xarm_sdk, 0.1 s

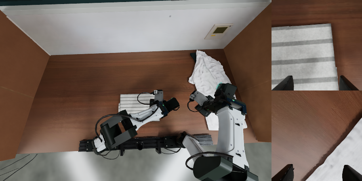R 195 -364 163, 20 -12 -97, 65 -73 22, 49. L 265 -116 65, 55 -1 -83, -4 -100 -1, 47. Camera 62 26 804, 37 -1 -93, -4 -100 -1
right.set_servo_cartesian([195.5, -364.2, 162.9, 167.1, -3.7, 42.7])
right.set_gripper_position(439)
left.set_servo_cartesian([264.8, -116.1, 65.5, -179.0, -33.5, -2.8])
left.set_gripper_position(418)

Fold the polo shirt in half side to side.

right.set_servo_cartesian([201.4, -373.2, 171.8, 166.6, -3.9, 41.7])
right.set_gripper_position(448)
left.set_servo_cartesian([271.8, -125.6, 64.2, -179.1, -34.1, -0.8])
left.set_gripper_position(413)
